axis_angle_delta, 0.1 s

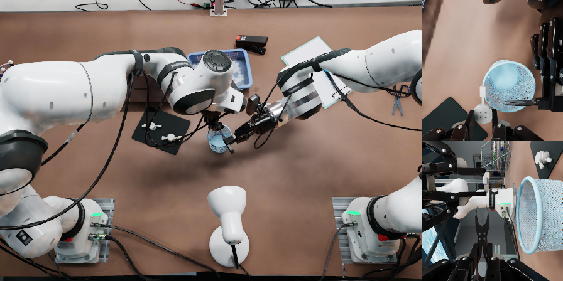R 248 -17 154, -49 87 0, 0 0 -100, 17. L 317 51 162, -3 8 -100, -88 -47 -1, 27. Camera -46 29 1028, 32 2 -95, -1 -100 -2

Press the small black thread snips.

right position: -0.1 0.2 0.1; rotation: 0.54 -0.76 0.37 0.3; gripper: 1.6
left position: -1.3 0.4 0.7; rotation: -0.24 0.23 0.95 2.1; gripper: 0.0
